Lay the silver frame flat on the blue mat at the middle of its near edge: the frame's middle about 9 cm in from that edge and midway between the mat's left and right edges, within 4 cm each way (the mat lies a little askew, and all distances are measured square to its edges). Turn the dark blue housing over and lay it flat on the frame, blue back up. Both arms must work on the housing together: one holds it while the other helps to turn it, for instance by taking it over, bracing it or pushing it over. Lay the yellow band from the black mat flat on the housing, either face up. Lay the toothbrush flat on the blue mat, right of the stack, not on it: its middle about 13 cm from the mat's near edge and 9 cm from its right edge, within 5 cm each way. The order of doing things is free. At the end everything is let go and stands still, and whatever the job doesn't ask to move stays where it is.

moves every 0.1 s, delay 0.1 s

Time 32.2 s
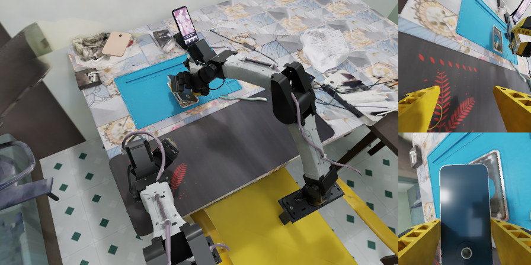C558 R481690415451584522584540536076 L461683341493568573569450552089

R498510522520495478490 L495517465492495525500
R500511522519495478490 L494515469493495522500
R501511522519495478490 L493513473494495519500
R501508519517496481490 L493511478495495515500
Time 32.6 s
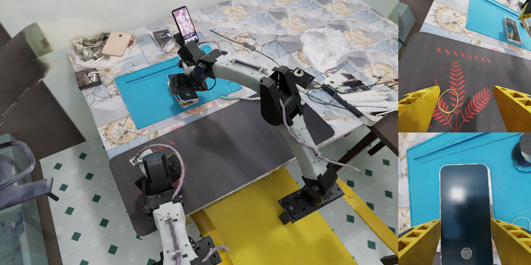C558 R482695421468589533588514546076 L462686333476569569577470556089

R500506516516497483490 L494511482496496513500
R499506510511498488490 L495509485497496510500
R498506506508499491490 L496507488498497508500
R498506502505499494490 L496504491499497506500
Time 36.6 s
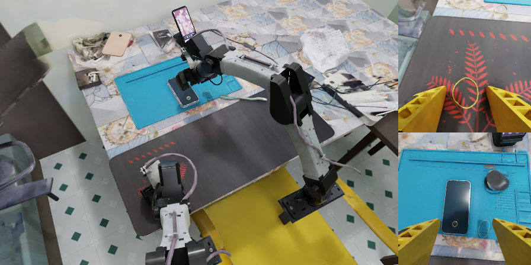C558 R493685427471583548581494558087 L462697327462575555578494562066

R532492487501480500500 L502505498497501498500
R534491489502479501500 L502505497497501498471
R536491489503477501500 L502505497497501498471
R532490488502479501500 L503506497496501498486
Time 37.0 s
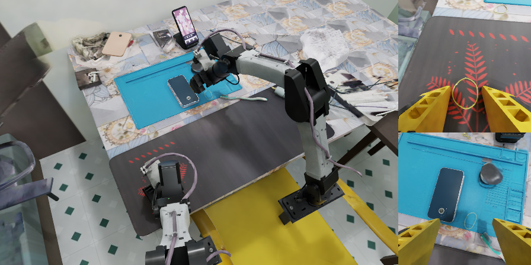C558 R505687425466584542570493571087 L462697327462575555578494562041

R532492488503478502500 L503506497497501498500
R533494487503477502500 L502504498
R530495487503478502500 L502505496
R531495488503477502500 L502505497498500498506
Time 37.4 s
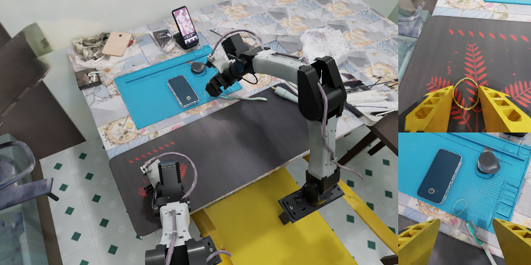C558 R517690424461585535557492582087 L462697327463575554578494562041

R532497486503476503500 L502505497
R528496486503478503500 L502505496
R530498485503477503500 L502501497500501499500
R529499484503477503500 L502497497503501500500
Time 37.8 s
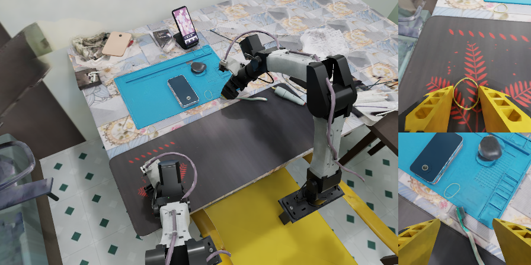C558 R528693424456585528541492591087 L462697327463575554578494562041

R527499484503478503500 L503497496503501500500
R523498486504480503500 L502491496507501500500
R517498487504482504500 L501486499510500501500
R513500486503484504500 L500482502511500501500
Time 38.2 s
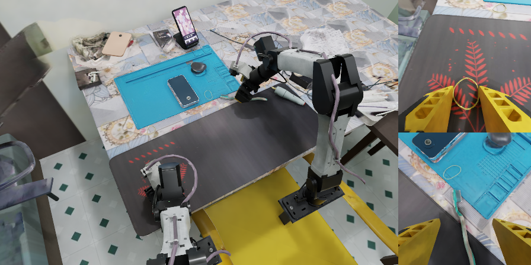C558 R537696423452585522525490596087 L462696325463573558579491561041

R510500486501487504500 L499484503510500502500
R507501486500490503500 L499485502509500501500
R505501487500492503500 L500487502509500501500
R505503488499493503500 L500485503509500502500
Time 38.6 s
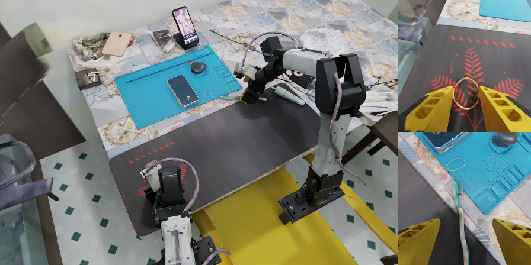C558 R540696422450584520517487598087 L463693325463568563579487560041

R506504487498494503500 L499486502509500502500
R506505488498494503500 L498486502509499502500
R506506488498494503500 L498486502509499502500
R503506487497495503500 L499489502507499501500
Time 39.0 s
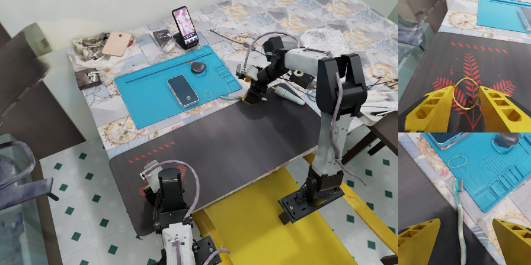C558 R543696422449584519512485598087 L463690325462563568579484559041

R501505487496496504500 L498492502505499501500
R500506487496497504500 L498494502504499501500
R500505488496498504500 L498494501503499501500
R500506489496499503500 L498494501503499501500
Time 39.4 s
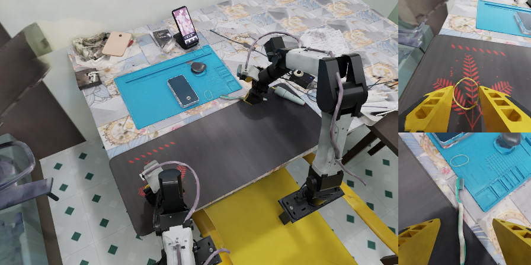C558 R543696422449584518511485598087 L463689325462562569579484559041

R500506489496499503500 L498494502504499501500
R500504491497499503500 L498496501503499501500
R500501494 L498497501
R500499497 L499498501
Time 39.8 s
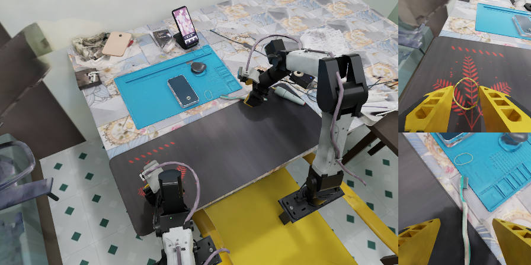C558 R543698419447583515510489599087 L463688325461560570579483558041

R499498499 L499498501
hold
hold
hold
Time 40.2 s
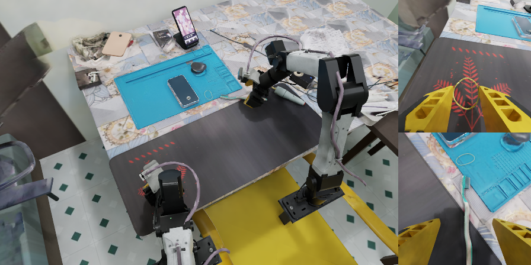C558 R543698418446583514510489599087 L462688325461559570579483559041

R500498501
R500498501
R500498501
R500498501
R500498501
R501504503500501499460 L503496513499503500500
R501511505499501499460 L505492525498505500500
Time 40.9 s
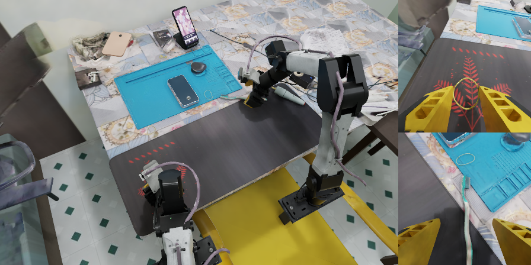C558 R543698418446583514510490599065 L462687326461558571579483558041

R501513505498501499477 L507490537497507500500
R501516503497501499494 L507482548499508500500
R501516503497501499500 L508480552501509501500
R501515504497501499500 L509483552500510501500
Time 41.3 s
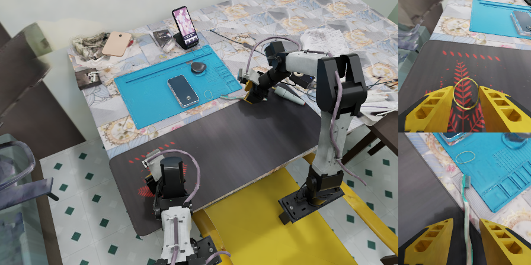C558 R543700418446583513510491599042 L464687337464563569582486555041

R501515504497501499500 L511486551499510501500
R501515504497501499500 L511487552499511501500
R501511505 L509488539501509500500
R501510506 L508488539501509500500
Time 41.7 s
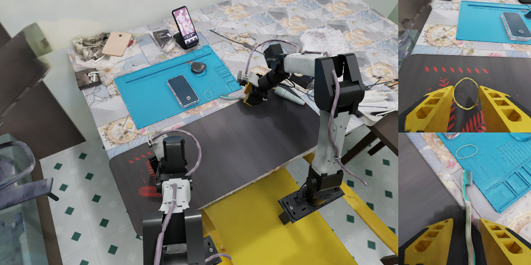C558 R543703418447584511510493599042 L466686351469565569586488550041

R501511506498501499500 L510490543500510500500
R500513506 L511490552499511501500
R500511506 L510491539499509501500
R500507507 L510492538499509501500
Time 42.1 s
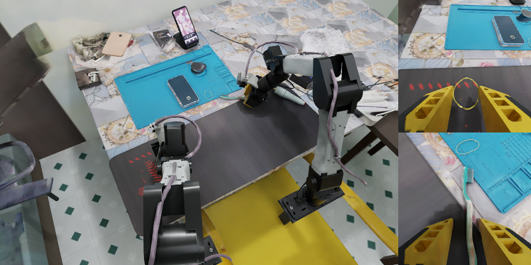C558 R543705417447584509510495599042 L467685363473566570589489544041

R500504507 L510494541498510500500
R500504507 L511494550498511500500
R500502507 L510494537499509500500
R500502506 L511494537499510500500
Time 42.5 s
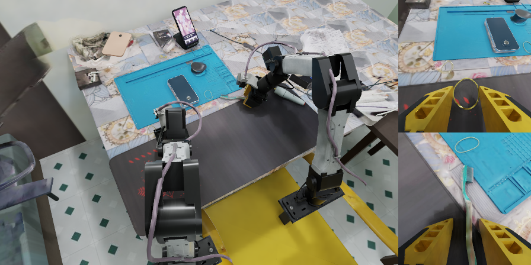C558 R543706418447584510510495599042 L469685375477567570591490539041

R501502503 L511495540498510500500
R502502501 L512495550498511500500
R502502500 L510495537499510500500
R502502500499501499460 L511496537499510500500
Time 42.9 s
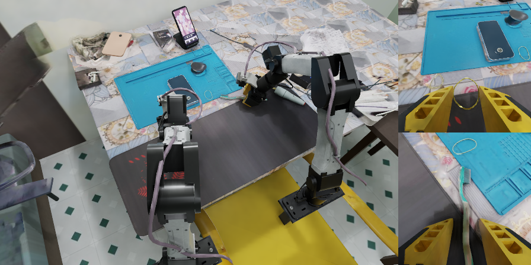C558 R543705419447584510510494599042 L471684386482569570594491534041

R502502500499501499460 L511497540498510500500
R502502500500500499483 L512497549498511500500
R501502500500500499492 L511497536499510500500
R501502500500500499492 L511497537499510500500
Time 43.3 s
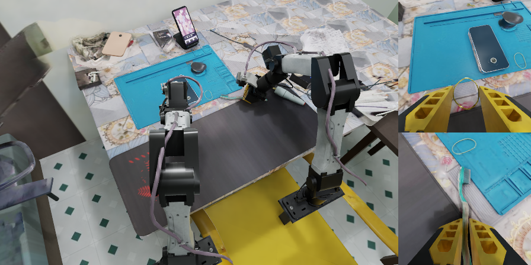C558 R543705419447584510510495599009 L473685398486571569596493528041

R501502500500500499492 L511498540498511500500
R502502500 L512498549499512500500
R501502500 L511498536499510500500
R501502500 L512499536499510500500
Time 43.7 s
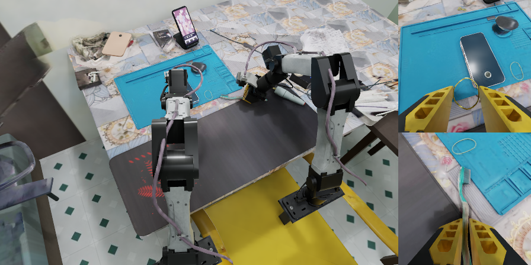C558 R543705419447584510510495599009 L474685409490573567597494522041

R501502500 L512498540498510500500
R501502500 L512499545499511500500
R501492500502500500492 L513501543499511500500
R501484500504500500492 L512501539499511499500
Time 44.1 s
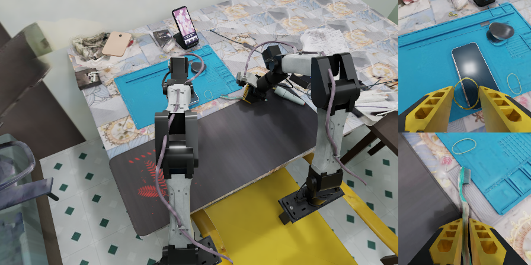C558 R543705419447584510510495599009 L476685422494576565599495516041

R501483500504500500492 L511500530500509499500
R501476500506500501492 L509503519500507499500
R501469500507500501492 L507506511500506499500
R500466500508500502492 L506508508499505499500
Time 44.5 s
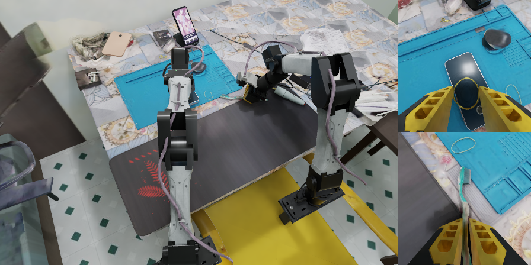C558 R543705420448585511511493599009 L477685428496576565599495511041

R498463499508500503492 L506509507499505499500
R496465496507499504492 L505508506499504499500
R495471494505499505492 L505509505499504499500
R495476493503498505492 L505509505499504499500
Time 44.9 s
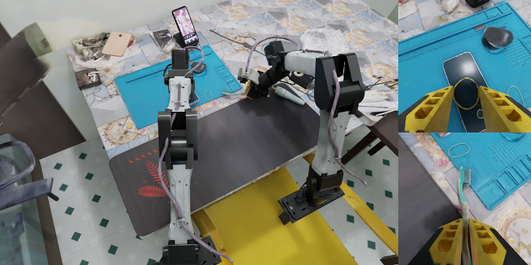C558 R544701421449585516511488599009 L478688429497577564599495511041

R495479493503498505492 L505511505499504499500
R494479493503498505492 L505512505499504499500
R494479493502499505492 L505510504499504499500
R494479493502498505492 L505507505499504499500
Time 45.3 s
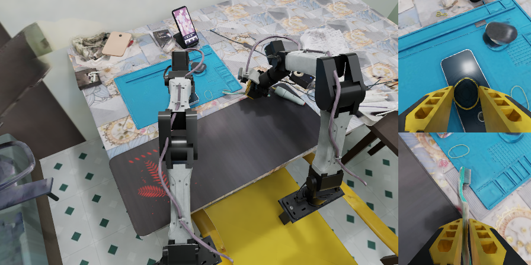C558 R545700421449585516511488599009 L478690429497578562599495511041

R494480494503498505492 L505504505500504499500
R494485495502498504492 L505503505500504499500
R496493496 L505503504500504499500
R497499498 L505503505500504499500
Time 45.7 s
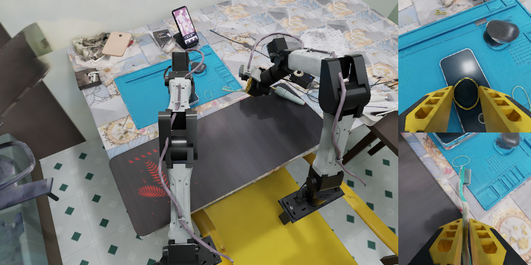C558 R543695420446582518511485598009 L478691429497578563599495510041

R498501498 L504503503500503499500
R499502498 L503503502
R500502499 L502501501
R501502499
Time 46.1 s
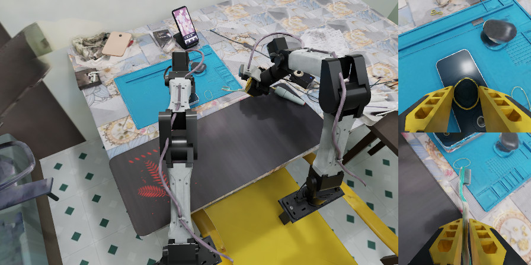C558 R543695420445582518511486598009 L479692430500578563600494507041

hold
hold
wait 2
L500500500500500500519
L500500500500500500519
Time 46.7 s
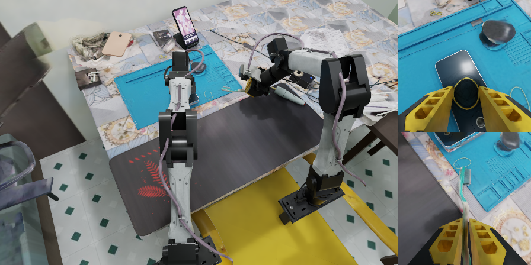C558 R543695420445582518511486598009 L479691430500578563600494507049

L500500500500500500511
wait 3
R496498504499505500492
R493495507499510500492
R488493514499517500492 L500485500502500500500
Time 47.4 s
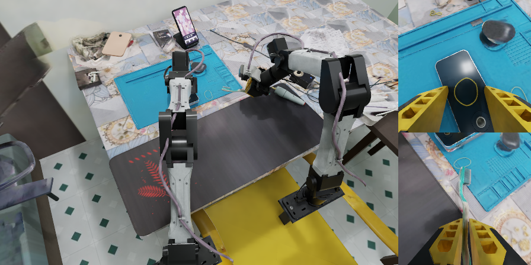C558 R543695420446582519513486598009 L479691430500578563600494507060

R482491518499522501492 L500470500505500500500
R480491519498526501492 L500455501508500500500
R481492521497529501492 L500441501510500500500
R488493516497523501492 L500442501510500500500
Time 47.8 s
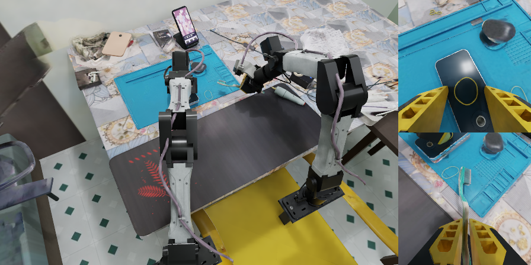C558 R537694425450582529532487594009 L479690430500577563600494507060

R488493519498523501492 L500443500510500500500
R485492525499525501492 L500449499509500500500
R480491530500528502492 L500453496507500500534
R477493533501530502492 L499453493507499500534
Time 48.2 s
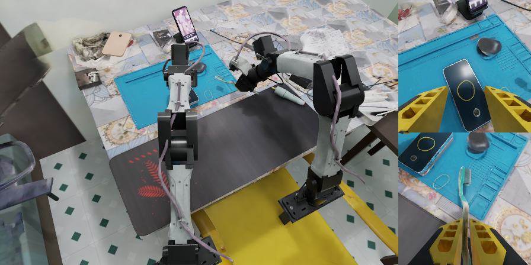C558 R533692429456582536551489586009 L479680431500574568600494507078

R480499531499530502492 L497449481506499500515
R483503530498529501492 L496448469505498500500
R487501527500525501492 L495452470505498500500
R488500526501523501492 L493455468505498500500
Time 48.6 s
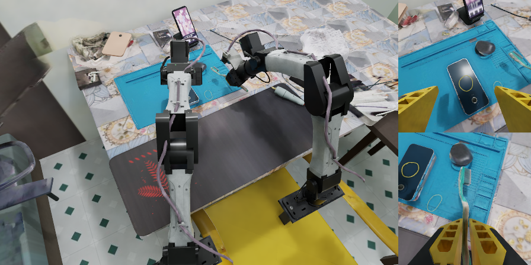C558 R527693435465583544570491571009 L479670424500572569600494507093

R487500525501523501492 L491462463504498500500
R486501525501522501492 L491467460502498500500
R486503523500522501492 L490464459503497500500
R486503523500523501492 L488461459503497500500
